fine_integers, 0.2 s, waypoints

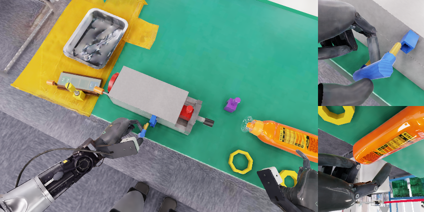R 378 -272 110, 55 28 -79, 82 -35 45, 98, tips 44 67 148, 60 164 151, 32 95 72, 10 104 72, -13 111 70. L 264 170 58, 29 -79 -55, -95 -31 -5, 15, tips 38 -127 86, 43 -123 145, 18 -97 70, -3 -104 71, -18 -108 68. Camera 203 77 759, 25 12 -96, 45 -89 0
37754,-27243,10996,22950,17164,9782,9799,4415,6742,14850,5971,16417,15058,3232,9526,7168,988,10402,7236,-1317,11144,7007,26406,16964,5846,19117,-14210,10764,1525,3844,-12699,8628,4336,-12297,14470,1815,-9673,6959,-258,-10372,7076,-1848,-10769,6775

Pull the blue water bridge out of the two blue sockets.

37754,-27243,10996,22950,17164,9782,9800,4414,6742,14850,5971,16418,15058,3232,9526,7168,988,10402,7236,-1317,11144,7007,26725,23999,5154,24063,-20534,3669,826,3850,-12708,8672,4335,-12291,14466,1815,-9673,6959,-258,-10372,7076,-1848,-10769,6775
